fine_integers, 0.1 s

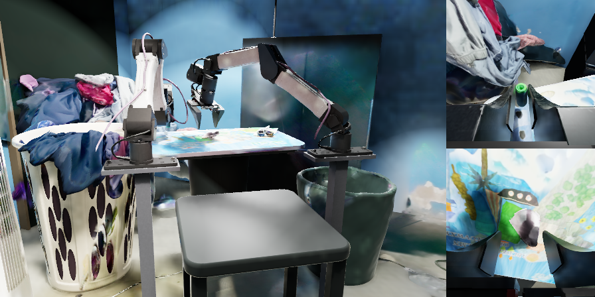R 394 60 56, 33 12 -94, 30 -95 -2, 73. L 512 210 79, 98 -18 3, -18 -98 0, 20. Camera -937 274 286, 95 -20 -24, -21 -98 0
39373,5957,5555,-29868,-4593,-5385,7284,51156,21046,7914,20889,-1976,21613,2043

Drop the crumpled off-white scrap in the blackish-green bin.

39346,6084,3860,-30024,-4632,-5057,7334,51155,21046,7913,20889,-1976,21613,0
